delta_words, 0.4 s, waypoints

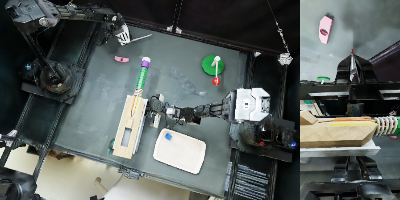R -53 897 192, -92 34 21, 22 1 98, 16. L -107 900 557, 20 98 7, -35 0 94, 4. Camera 936, 0 97 25, 100 0 0

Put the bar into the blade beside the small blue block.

R right 25 up 1 away 33 cw 4 close 14 L right 5 up 50 away 4 tipaway 1 tipright 1 close 4
